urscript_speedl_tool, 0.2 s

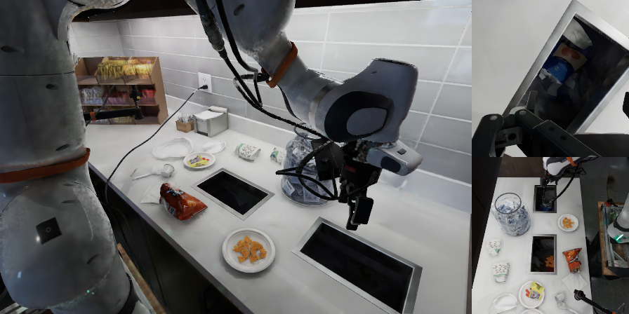R 260 401 412, 0 100 0, 19 0 98, 88. Camera 574, -1 50 87, 100 1 0

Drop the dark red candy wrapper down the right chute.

halt
